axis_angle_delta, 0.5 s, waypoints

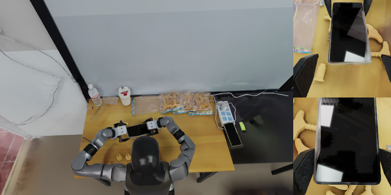R 306 9 102, 2 79 -61, 93 21 30, 76. L 262 123 167, 36 -64 -68, -93 -21 -30, 81. Camera -163 -10 1152, 57 1 -82, -2 -100 -2

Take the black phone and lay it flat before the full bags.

right position: 0.0 -2.3 -0.6; rotation: 0.14 0.52 -0.84 3.0; gripper: 6.0
left position: -1.1 1.1 2.4; rotation: -0.26 0.06 0.96 2.3; gripper: 8.2
